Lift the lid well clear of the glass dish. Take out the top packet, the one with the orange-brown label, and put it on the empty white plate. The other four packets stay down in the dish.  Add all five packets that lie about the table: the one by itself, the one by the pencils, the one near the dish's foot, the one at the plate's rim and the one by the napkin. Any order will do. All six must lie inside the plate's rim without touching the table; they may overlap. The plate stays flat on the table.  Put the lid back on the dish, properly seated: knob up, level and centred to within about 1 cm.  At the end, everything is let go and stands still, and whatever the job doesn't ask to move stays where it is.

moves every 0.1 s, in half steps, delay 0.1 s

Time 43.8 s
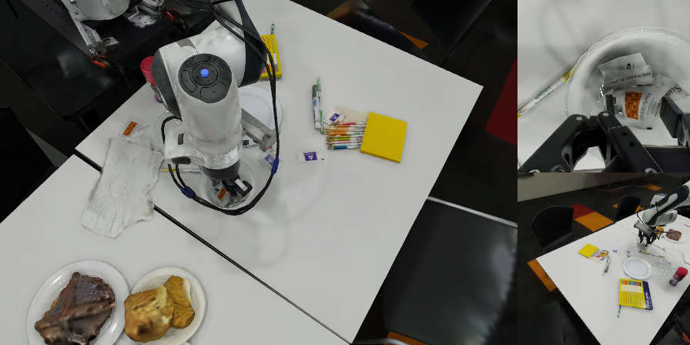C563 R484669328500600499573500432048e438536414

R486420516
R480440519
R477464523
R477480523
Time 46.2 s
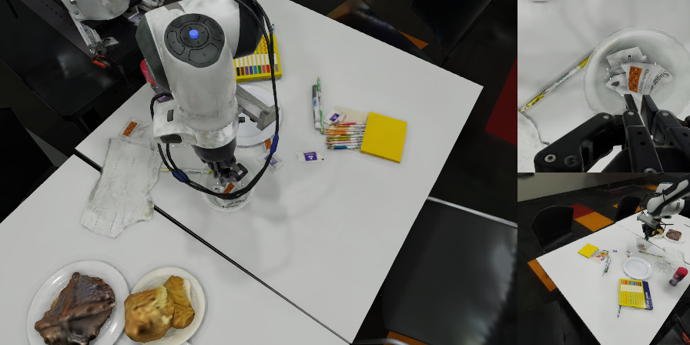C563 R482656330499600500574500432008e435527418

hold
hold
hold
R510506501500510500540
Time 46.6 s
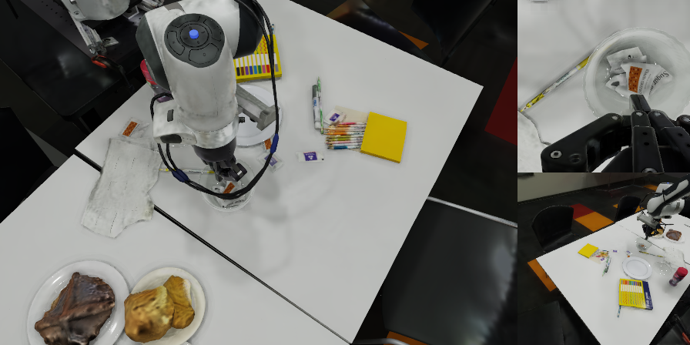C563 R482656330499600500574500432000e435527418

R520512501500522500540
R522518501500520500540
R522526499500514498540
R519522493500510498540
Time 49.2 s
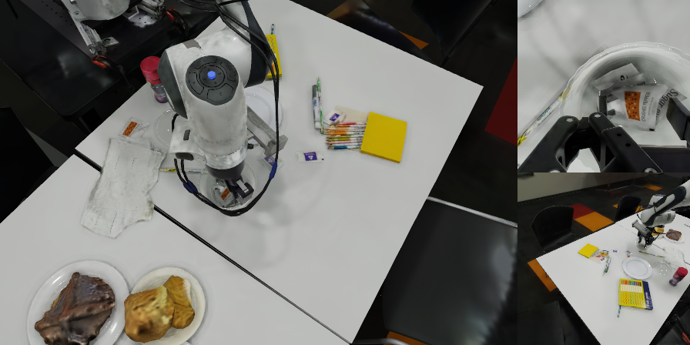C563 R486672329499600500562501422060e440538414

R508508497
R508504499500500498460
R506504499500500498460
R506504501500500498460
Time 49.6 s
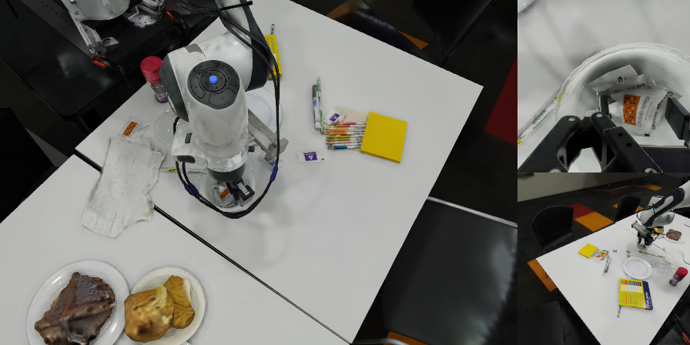C563 R486673328499600500562501422055e441539413

R505506503500500500460
R505506503500498500460
R503504504500498500460
R503504506
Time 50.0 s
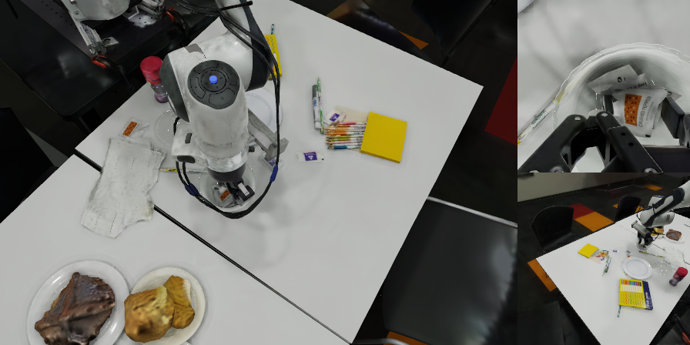C563 R486673328499600500562500422050e441539413

R503504506
R501494506
R501484506
R499454504
R499424504
R497408506
R491398511
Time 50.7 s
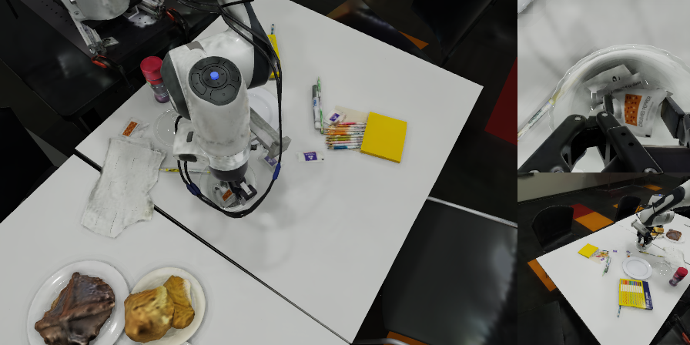C563 R488670327501600499562499422050e441538414

R484412516
R476430519505500505490
R473454522505500505490
R471470522503500508490
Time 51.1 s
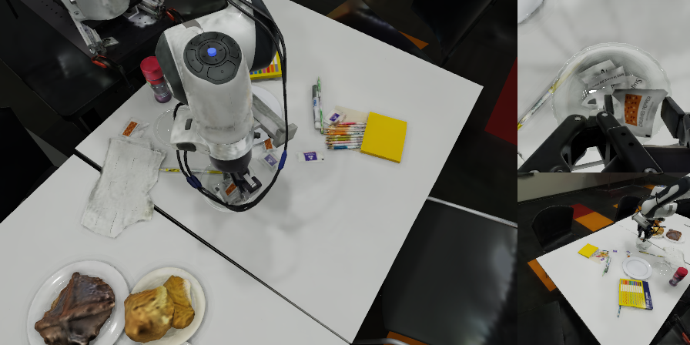C563 R490660326503600499562497422050e439533416

R471480524503500508490
R471482524503500508490
R473480522503500508490
R472478520503500506490
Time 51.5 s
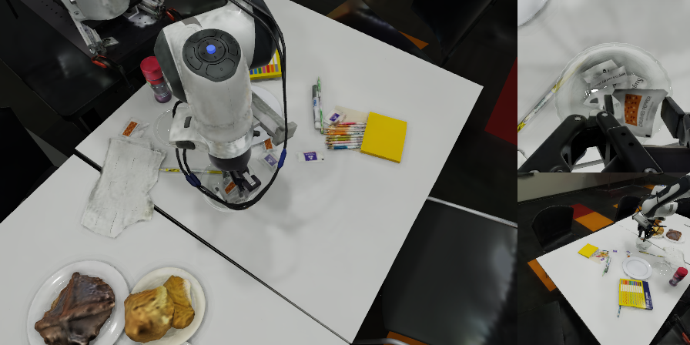C563 R490660327502600499562498422050e439532416

R476478517503498506490
R482482515
R489488510
R497496505
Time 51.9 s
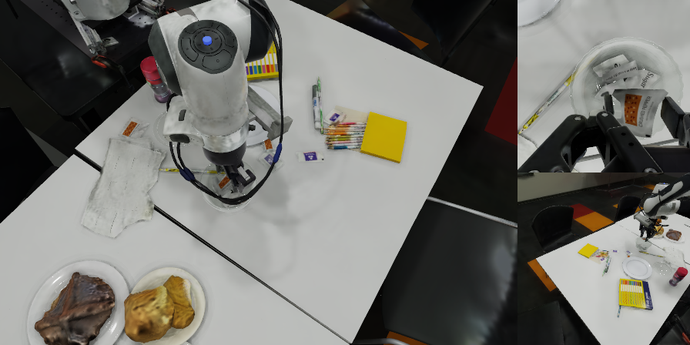C563 R487657329500600500562500422050e438530418

hold
R504506497
R503506495
R503506494
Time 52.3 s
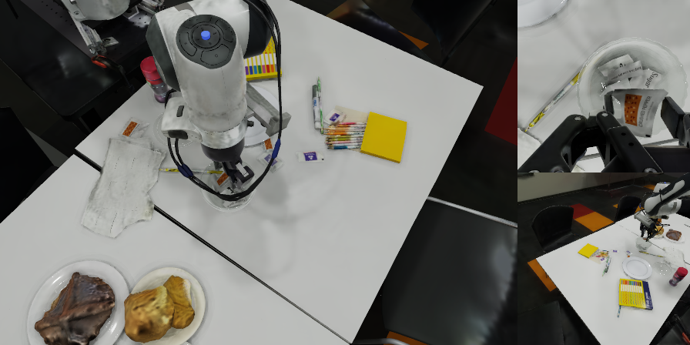C563 R486657330500600501563501422050e437529418

R503506494
R503506494
R503506494
R503506494
R503504494
R503504492
R505502491
R505502491
R503500494
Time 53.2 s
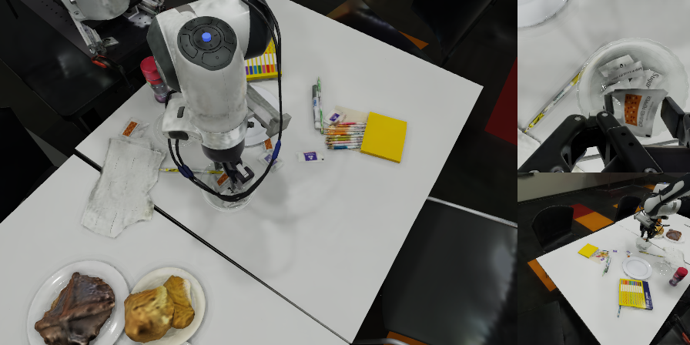C563 R486657330499600501563501422050e437529418

R501500496
hold
hold
hold
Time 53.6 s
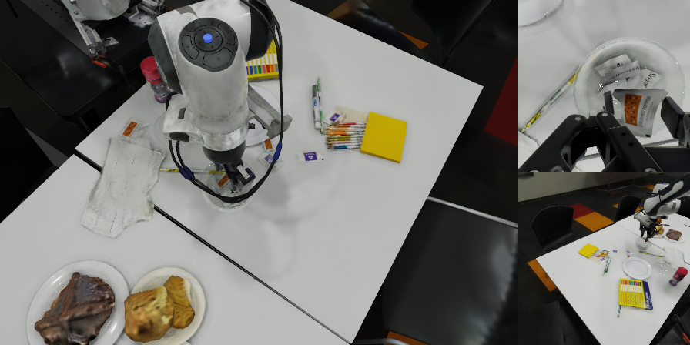C563 R486657329500600500563500422050e438529418

hold
R501490504
R499480508
R502476542500484500490
R502472574500468500490
R503474625500444500490
R503478665502428498490
R498480692502416498490
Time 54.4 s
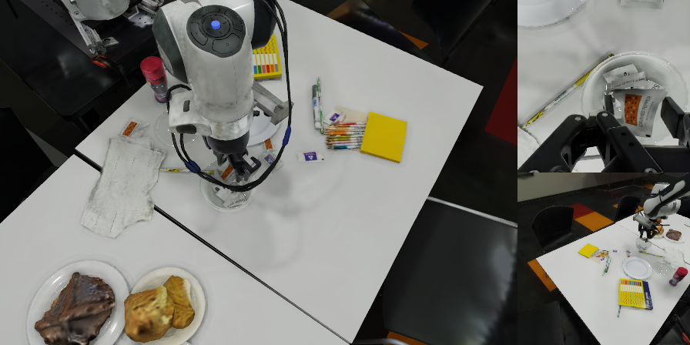C563 R488656336498600500574501433050e437526421

R494480703502410498490
R487496698500410498490
R484512688499410496490
R481546652499436496490
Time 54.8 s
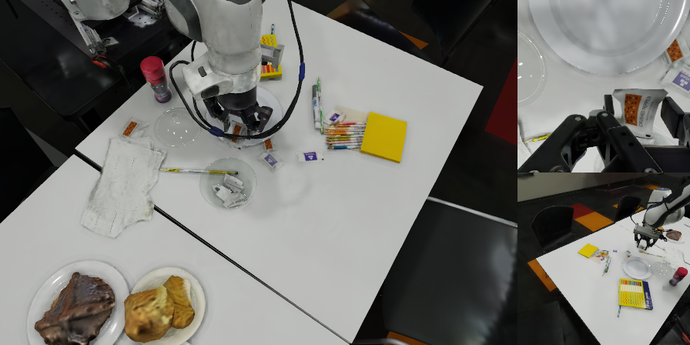C563 R491657360498600500595502469050e435517429

R478574616500462498490
R478580572498480498490
R483578541498488498490
R491560519498492498490
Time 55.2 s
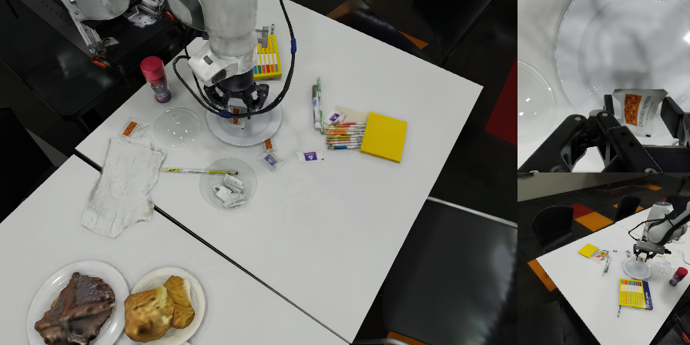C563 R489667377499600500599501487050e435516432

R495544511500492498490
R499524506500494498514
R503508504500494498513
R504500501499494496513
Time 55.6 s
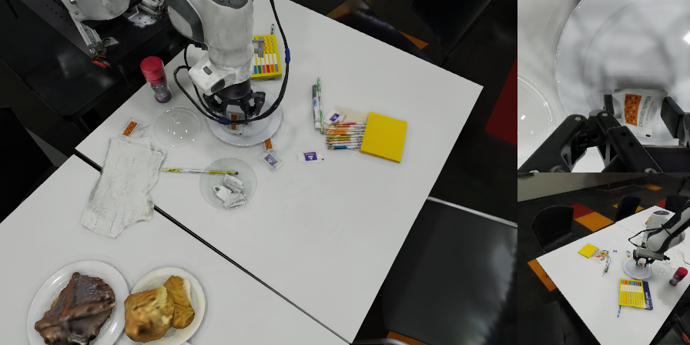C563 R488675378498600500599502488053e438520429

R505496503499494496508
R505496503500494498500
R503498504
R503498504
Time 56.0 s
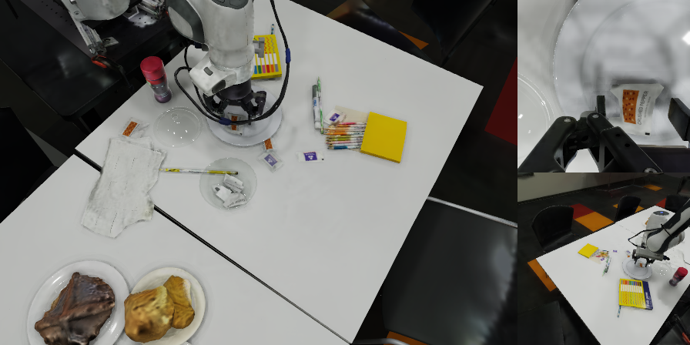C563 R488675378499600500599501489063e439520429

R501498504
hold
R498498502
R496498503
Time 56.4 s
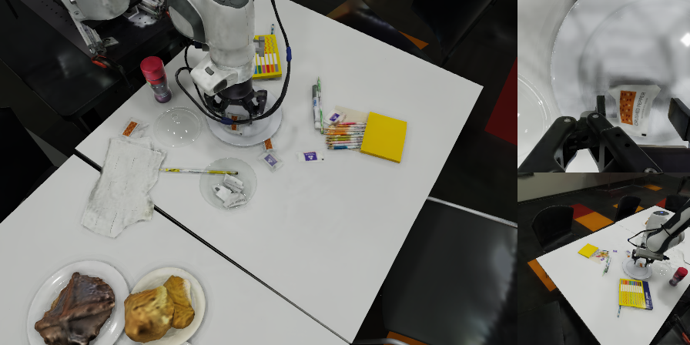C563 R489675378499600500600501491063e439520429

R496498503
R496498503
R496498503
R499498504
R498484502
R500470500
R517446477500490498500
R530426457500478500500
